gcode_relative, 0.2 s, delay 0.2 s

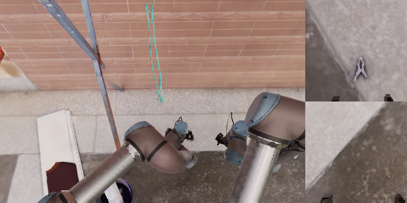R 479 -333 362, -1 0 -100, -74 -68 1, 75. L 582 -87 124, 0 0 -100, 88 -48 0, 56. Camera 82 73 1631, 49 0 -87, 1 -100 0

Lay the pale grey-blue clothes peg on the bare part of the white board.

T2 G91 G1 X1.3 Y2.3 Z-22.1 A0.0 B0.0 C0.2 S56.0
